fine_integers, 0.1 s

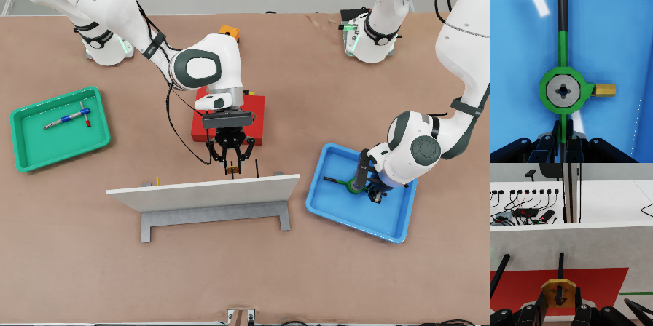R 577 -10 211, 81 6 -58, 7 -100 0, 34. L 587 445 19, 0 0 -100, -96 28 0, 11. Camera 850 35 1043, -33 -1 -94, 0 100 -1
57746,-976,21120,-27581,-964,-14292,3412,58688,44510,1853,-18842,25131,-8,1132

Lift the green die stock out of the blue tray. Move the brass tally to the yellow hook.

57233,-1168,22409,-27604,-932,-14311,4,58677,44507,1853,-18849,25131,-10,0
